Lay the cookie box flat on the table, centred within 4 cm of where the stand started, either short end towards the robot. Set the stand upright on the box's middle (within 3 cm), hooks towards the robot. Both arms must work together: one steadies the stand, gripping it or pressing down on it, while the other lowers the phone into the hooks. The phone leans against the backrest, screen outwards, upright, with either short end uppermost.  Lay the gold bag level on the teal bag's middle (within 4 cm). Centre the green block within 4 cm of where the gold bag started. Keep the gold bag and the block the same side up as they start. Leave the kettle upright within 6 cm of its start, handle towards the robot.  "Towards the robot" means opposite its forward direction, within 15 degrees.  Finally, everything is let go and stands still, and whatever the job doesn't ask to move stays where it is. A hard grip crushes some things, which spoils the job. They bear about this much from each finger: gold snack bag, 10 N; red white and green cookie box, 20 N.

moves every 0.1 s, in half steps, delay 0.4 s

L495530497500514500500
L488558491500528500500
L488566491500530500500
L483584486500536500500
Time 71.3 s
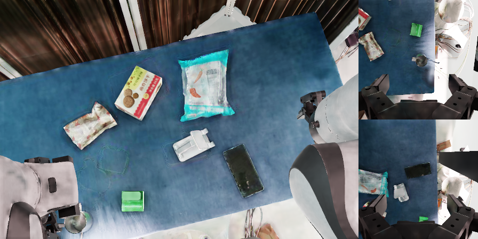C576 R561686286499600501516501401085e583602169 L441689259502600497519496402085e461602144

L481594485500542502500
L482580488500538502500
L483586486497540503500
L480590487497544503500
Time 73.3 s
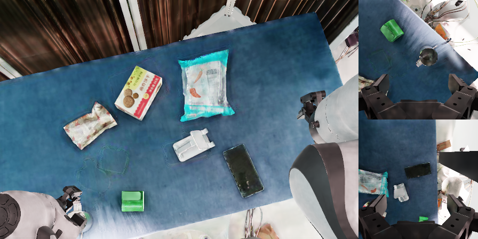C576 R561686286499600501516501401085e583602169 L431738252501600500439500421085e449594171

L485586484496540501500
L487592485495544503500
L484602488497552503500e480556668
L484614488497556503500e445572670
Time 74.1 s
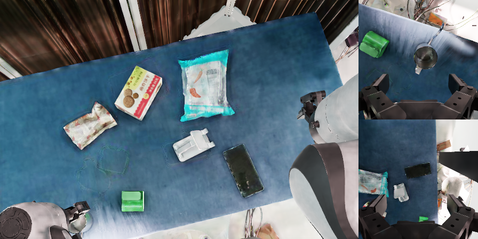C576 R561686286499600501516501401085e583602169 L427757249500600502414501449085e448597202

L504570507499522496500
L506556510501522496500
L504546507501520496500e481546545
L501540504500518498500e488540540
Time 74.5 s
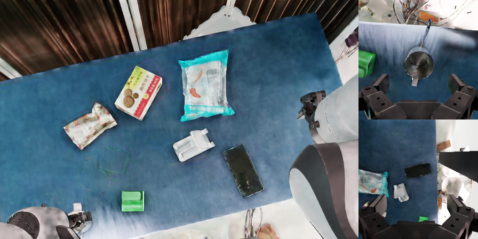C576 R561686286499600501516501401085e583602169 L424773246498600500404498472085e436609223

L498536500500512498500
L499534498500510500500
L506534501500510500500
L508534502500510500500
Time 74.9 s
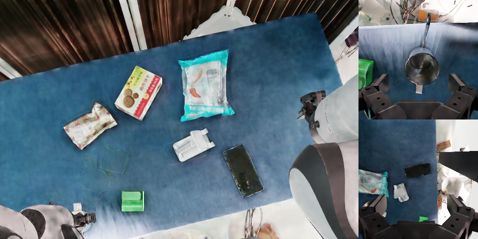C576 R561686286499600501516501401085e583602169 L425781247500600500402500483085e431616231

L506534501498510500500
L504528501498508500500
L502522500500506500500
L500516502
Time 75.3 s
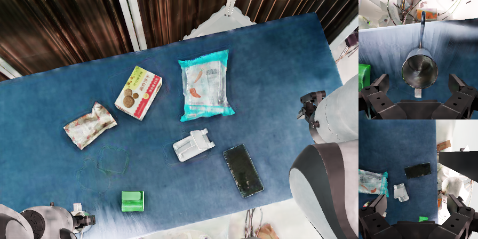C576 R561686286499600501516501401085e583602169 L424783246499600500401500487085e430619233

L500512500
L500510498
L502510499
L502510499
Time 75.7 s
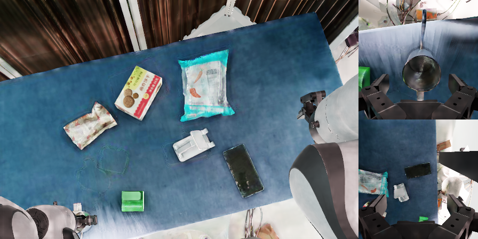C576 R561686286499600501516501401085e583602169 L425786247499600500401499490085e430622236

L502508500
L502506500
hold
hold
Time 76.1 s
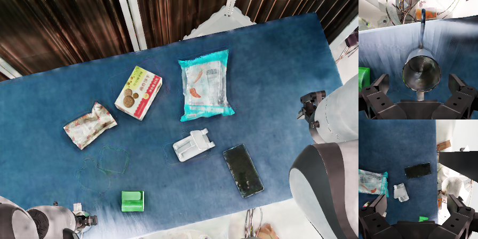C576 R561686286499600501516501401085e583602169 L424787246499600500400499491085e429623237

hold
hold
hold
hold
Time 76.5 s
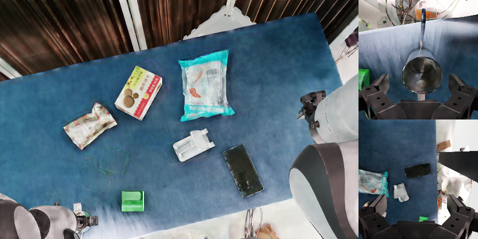C576 R561686286499600501516501401085e583602169 L425788246499600500400499492085e429624238

hold
L494512501
L490526500500502498500
L490538500
L492546498
L495546497e488552534
L497536497e495540528
L494532499
L496526501
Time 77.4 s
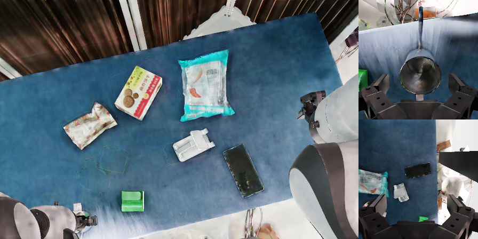C576 R561686286499600501516501401085e583602169 L424789247499600500400499493085e429625239

L501524504
L503526505
L503526503
L501522502
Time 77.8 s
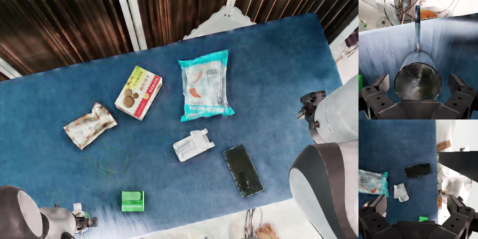C576 R561686286499600501516501401085e583602169 L423794246500600500400500493085e427631243

L501516502
L501512502
L501508502
L501506502
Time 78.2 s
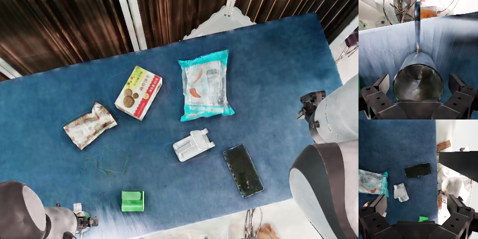C576 R561686286499600501516501401085e583602169 L423797246500600500400500494085e427634244

L501504502
L501504502
L501504502
hold
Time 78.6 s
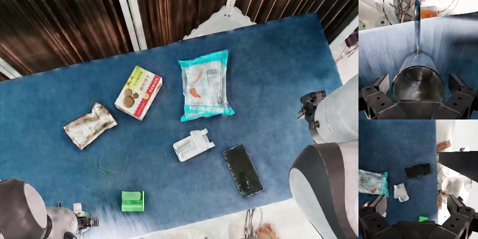C576 R561686286499600501516501401085e583602169 L423798246500600500400500494085e426636245

hold
hold
hold
hold
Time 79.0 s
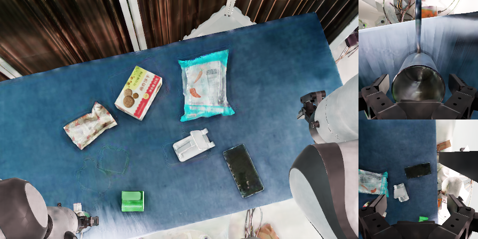C576 R561686286499600501516501401085e583602169 L423799246500600500400500493085e427636246

hold
L500498500500498500460
L500498500500498500460
L500498500500500500460
L500498500500500500460
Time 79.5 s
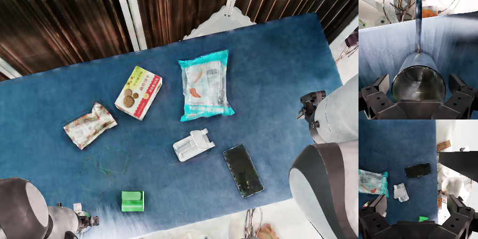C576 R561686286499600501516501401085e583602169 L423799246500600500400500493085e427636246

L500498500500500500460
L500498500500500500460
L500498500500500500460
hold
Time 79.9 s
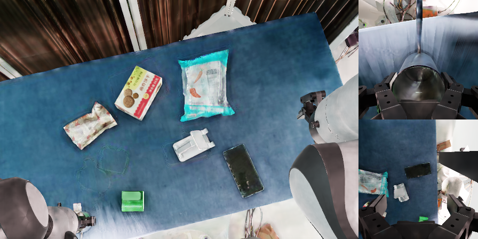C576 R561686286499600501516501401085e583602169 L423799246500600500400500492062e427636246

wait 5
L500490498
L500482498
L503470488
L505458481
L505460481
L502464482
L499472487
L498478489
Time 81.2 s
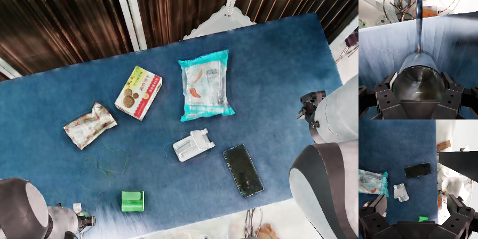C576 R561686286499600501516501401085e583602169 L423798246500600500400500492062e427636245

L496482491
L496484491
L496486493
L497488495
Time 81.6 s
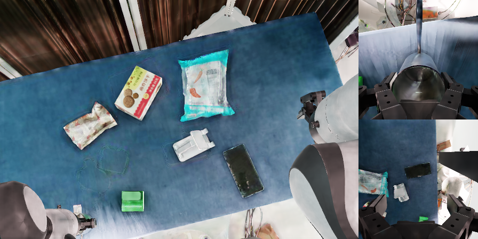C576 R561686286499600501516501401085e583602169 L424796245500600500400500492062e427633244

L499492496
hold
hold
L500504500
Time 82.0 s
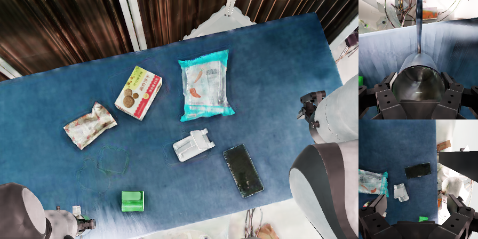C576 R561686286499600501516501401085e583602169 L424794244500600501400500492062e427632243

L500504500
L500504502
L500504502
L499504504
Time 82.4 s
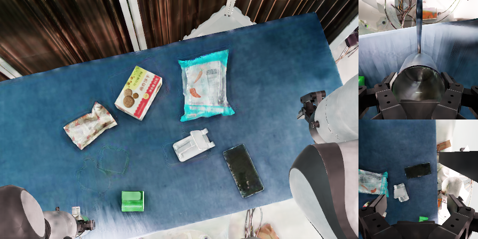C576 R561686286499600501516501401085e583602169 L424793244500600501400500492062e428631242

L497504503
L497504503
L499504504
L499504504e500502502
L500504502500496500490e500502502
L500504500500492500490e500502502
L500504500500486500490e500502502
L500504498500478500490e501502502
L502504500500472500490e501502502
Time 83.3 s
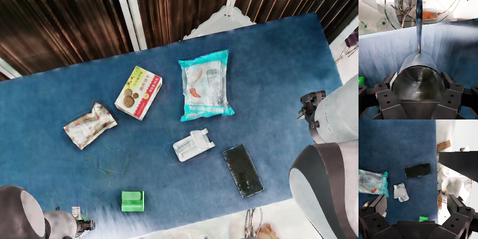C576 R561686286499600501516501401085e583602169 L424793244500600500400500492062e428631242

L502504500500466500490e501502502
L504504501500462500490e503502503
L504504501500456500490e503502503
L504504499500452500490e503502503
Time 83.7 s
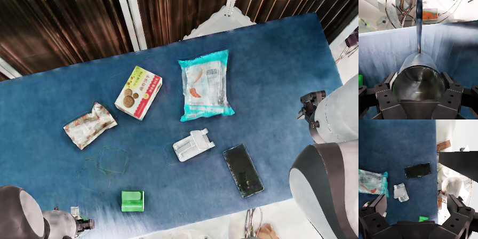C576 R561686286499600501516501401085e583602169 L423793244500600500401500487062e427631242

L504504499500450500490e503502503
L504504499500446500490e503502503
L504504499500442500490e503502503
L504504499500438500490e503502503
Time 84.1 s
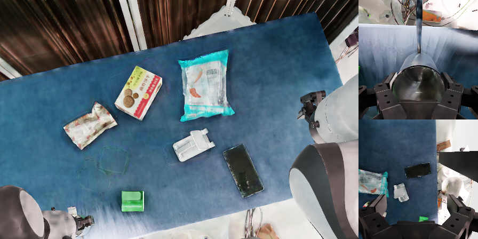C576 R561686286499600501516501401085e583602169 L423793244500600500405500470062e427631242

L504504499500436500490e503502503
L504504499500434500490e503502503
L504502499500430500490e503502503
L504502499500428500490e503502503
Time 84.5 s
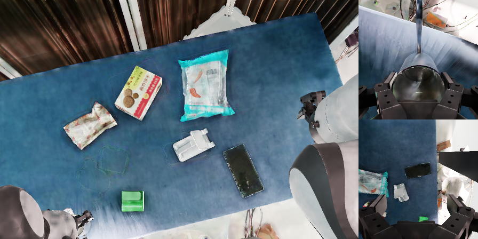C576 R561686286499600501516501401085e583602169 L423793244500600500415500447062e427631242

L504502499500426500490e503502503
L504502499500426500490e503502503
L504502499500424500490e503502503
L504502499500422500490e503502503
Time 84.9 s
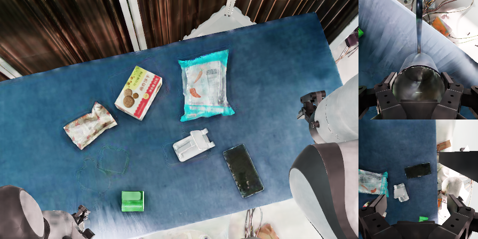C576 R561686286499600501516501401085e583602169 L423793244500600500434500425062e427631242

L504502499500422500490e503502503
L504502499500420500490e503502503
L504502499500420500490e503502503
L504502499500420500490e503502503
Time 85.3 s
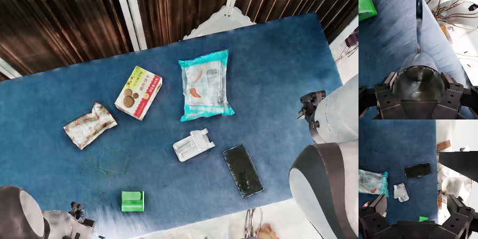C576 R561686286499600501516501401085e583602169 L423793244500600500470500405062e427631242

L504502499500420500490e503502503
L504502499500420500490e503502503
L504502499500422500490e503502503
L504502499500422500490e503502503
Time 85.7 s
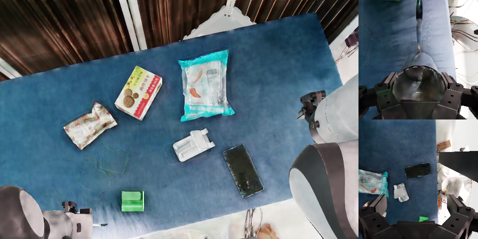C576 R561686286499600501516501401085e583602169 L423793244500600500509500400062e427631242

L504502499500424500490e503502503
L504502499500424500490e503502503
L504502499500426500490e503502503
L504502499500428500490e503502503
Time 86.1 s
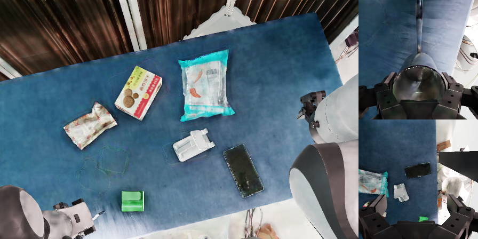C576 R561686286499600501516501401085e583602169 L423793244500600500542500409062e427631242

L504502499500430500490e503502503
L504502499500432500490e503502503
L504502499500434500490e503502503
L504502499500436500490e503502503
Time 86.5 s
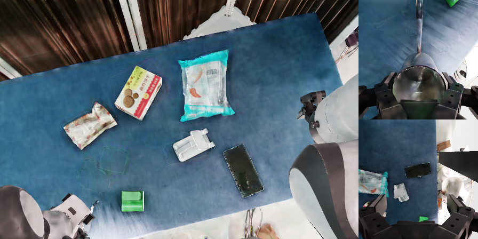C576 R561686286499600501516501401085e583602169 L423793244500600500573500431062e427631242

L504502499500440500490e503502503
L504502499500442500490e503502503
L504502499500446500490e503502503
L504502499500450500490e503502503
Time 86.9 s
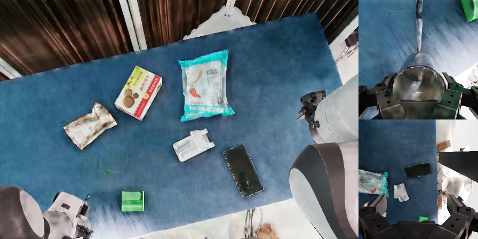C576 R561686286499600501516501401085e583602169 L423793244500600500593500463062e427631242

L504502499500454500490e503502503
L504502499500460500490e503502503
L504502499500464500490e503502503
L504502499500468500490e503502503
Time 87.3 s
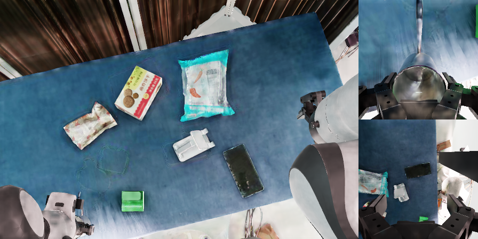C576 R561686286499600501516501401085e583602169 L423793244500600500599500490062e427631242

L504502499500472500490e503502503
L504502499500478500490e503502503
L504502499500484500490e503502503
L504502499500488500490e503502503
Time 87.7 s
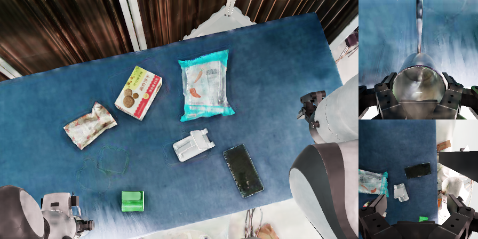C576 R561686286499600501516501401085e583602169 L423793244500600500600500508062e427631242

L504502499500490500490
L504502499500492500490
L504502499500494500490
L504502499
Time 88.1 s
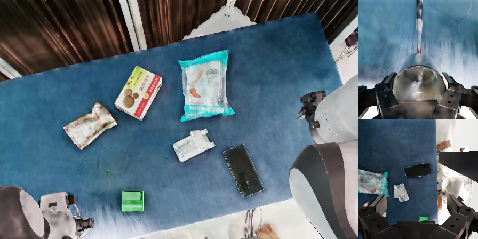C576 R561686286499600501516501401085e583602169 L423793244500600500599500516062e427631242

L504502499
L504502499
L504502499
L504502499
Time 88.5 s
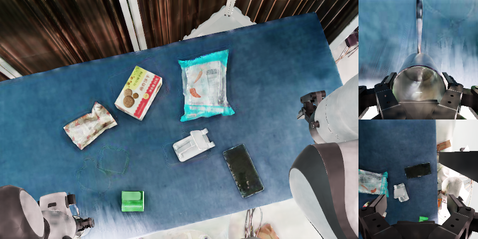C576 R561686286499600501516501401085e583602169 L423793244500600500598500519062e427631242

L504502499
L504502499
hold
hold
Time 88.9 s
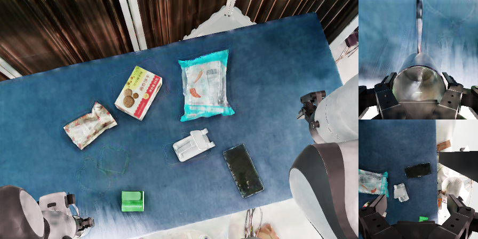C576 R561686286499600501516501401085e583602169 L423793244500600500598500520062e427631242

hold
hold
hold
R489518503498484501500 L498508501
R478536505495468503500 L498516501
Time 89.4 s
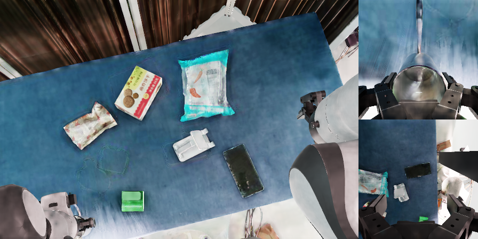C576 R561686286499600501516501401085e583602170 L424794244500600500598500519062e428631243

R467554509493454504500 L498524501
R458568511492446506500 L495528503
R454574512490444508500 L495528505
R454574513490444508500 L494528507
R455572514488444507500 L494520507
R455570514490444508500 L496514507
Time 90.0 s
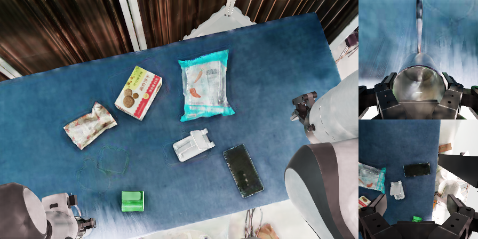C576 R559689287499600500531500405085e584601172 L424795244500600500598500519062e428632244

R456568512489444510500 L496508507
R454566513489444510500 L496504507
R454564513489444510460 L496502509500498500523
R453564515490444508460 L496502507500500500523
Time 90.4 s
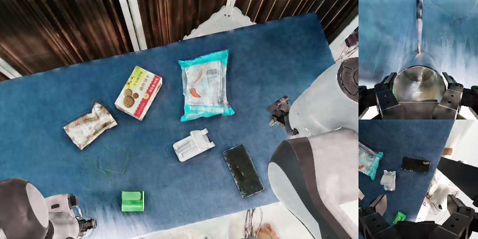C576 R554698288497600495556497417085e585597181 L424798243500600500598500519062e427636246

R453564517490446508462 L496502507500500500523
R452564519488446507477 L499502504500500500516
R452564519488446507491 L500478500
R454566520488444507500 L500454498
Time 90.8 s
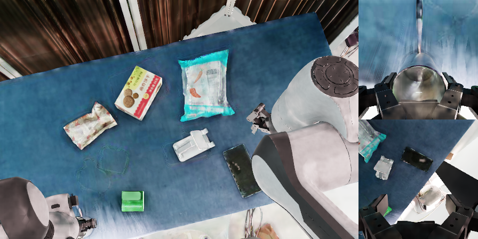C576 R548708289497599490578496437074e584595192 L424798244500600500598500519066e427636246

R454566522490444508500 L500432498
R454568520490444508500 L501410496
R456566520490448508500 L504402517
R456562518490450506500 L507402539
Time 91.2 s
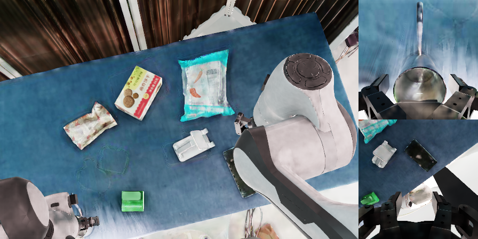C576 R543716290498599485592496461044e580594203 L423798245500600501598500519085e427636245

R465550518492462506500 L509420541
R467544517493466504500 L511438556
R470542515493468504500 L513454565
R468542513493466502500 L512466577
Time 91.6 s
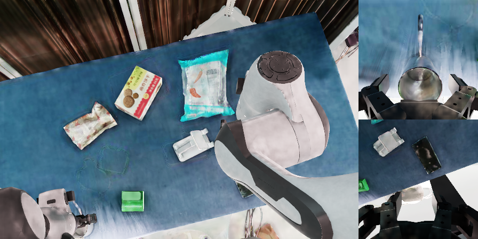C576 R537725291500598480599498489044e574594213 L423791247500600501598500520085e429628241

R472534512495474503500 L509476564
R470538511496470501500 L508484570498508500500
R469542511496466499500 L507488574496516499500
R469544511497464497500 L506490576496520499500
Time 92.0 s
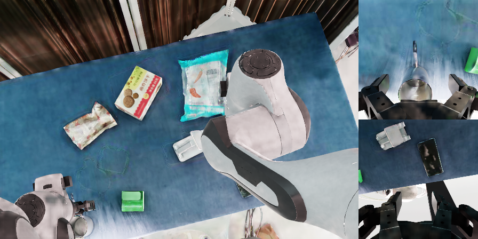C576 R534731293503597477600499507044e569596221 L423783257500600501598500520085e432619234

R468550513495462495500 L506494584497530497500
R470554515496458493500 L504500587497538497500
R473550518496460493500 L502508579497538497500
R473552520496460493500 L499516580497540495500
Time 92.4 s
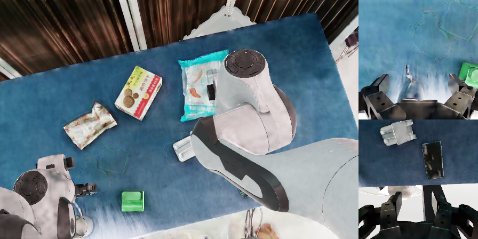C576 R530735293506597476598500521044e565598226 L425781268500600501599499516085e434617233

R473552520495458495500 L499522582497542495500
R473550518497460495500 L498524576497540495500
R473552518497458495500 L497524582497542495500
R472552516498458493500 L498524586497544495500
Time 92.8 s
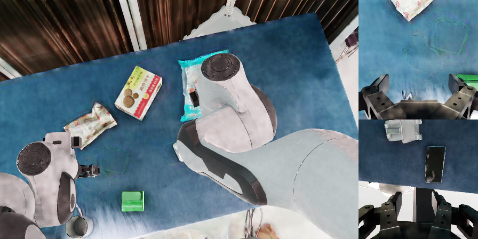C576 R526741294513596475592498539044e560600232 L426779282501600500600499501085e434618234

R473548516498460493500 L499522580499540496500
R470552515496458493500 L498524584499544496500
R467556517495454495500 L500528586497548495500
R473550516495460495500 L498524569497540495500
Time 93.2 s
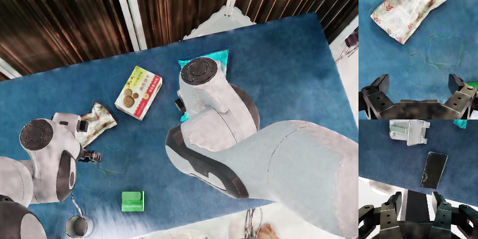C576 R523747296519595476583497556044e555604237 L427781294502600499598497483085e432623238

R471554518495456495500 L497530571497544495500
R469558519496452493500 L497536571497548495500
R464562520496448493500 L497552573497552495500
R463564518496448493500 L498566576497552495500
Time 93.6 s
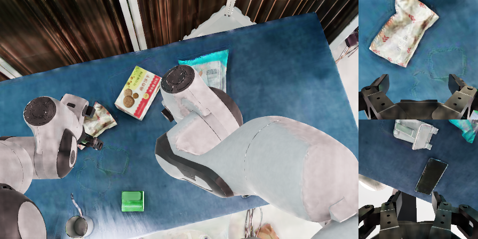C576 R519753296526594479570496571044e550608242 L428784307504600498593496463085e429629242

R468554515495458495500 L498562561497542495500
R472552516495460495500 L498576543497542495500
R475550519495458495500 L495586528497544495500
R479544518497462495500 L495580519497540495500
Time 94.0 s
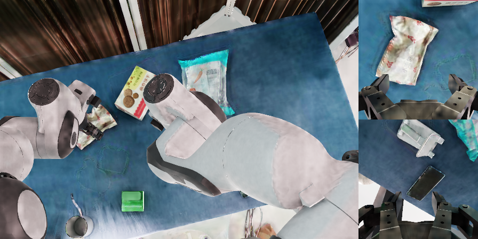C576 R516759298532593483555496583044e546612245 L429787315504600496584494446085e427636245

R475548517497456495500 L495556513499528496500
R473554516496450493500 L495530511499518498500
R472558514494444492500 L494506509500512498500
R470562513494444492500 L494494507500510498500
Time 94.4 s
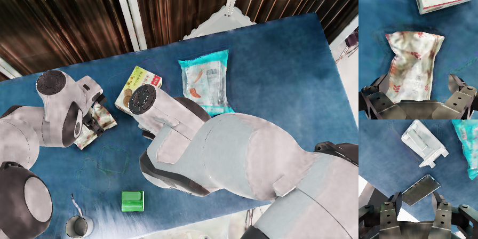C576 R512766299538592488535497594044e540618249 L429799323505600494570492429085e425649251

R468574515496442493500 L495488505500508500500
R470580515498444491500 L495490503498508500500
R476566515499458494500 L496492499498506500500
R482564514499462494500 L497494497
